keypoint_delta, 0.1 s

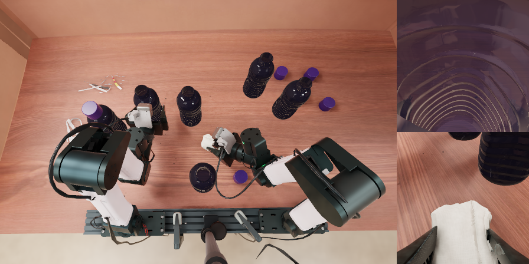R 37 752 202, -75 52 40, 49 2 87, 44. L -180 704 318, 7 23 97, 100 -2 -6, 91. Camera 787, -2 95 31, 100 2 0

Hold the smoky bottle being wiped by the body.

R497456503498491508493488500 L499505497507506497498503501
